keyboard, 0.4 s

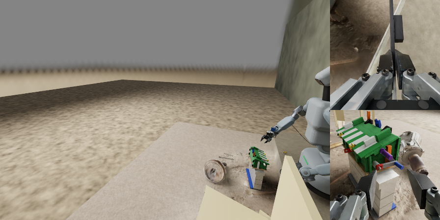R 1132 889 1740, -79 23 -56, -60 -13 79, 43. L 1156 1023 1287, 22 70 68, 97 -23 -8, 5. Camera 1219, 0 28 96, 100 0 0

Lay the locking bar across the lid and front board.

L> a12 r40 w20 k2 q12 l12 x5
